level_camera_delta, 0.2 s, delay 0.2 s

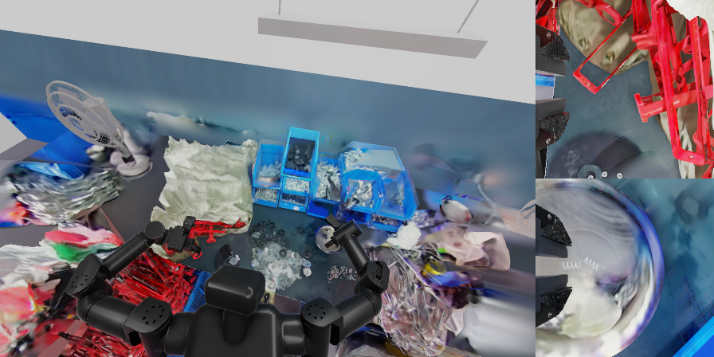R 425 1201 526, -11 98 17, 84 0 54, 20. L -368 1095 431, 3 99 16, 98 0 -18, 26. Camera 1234, 2 75 66, 100 -3 0

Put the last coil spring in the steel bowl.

R483428496501512501501 L500500500500500500499
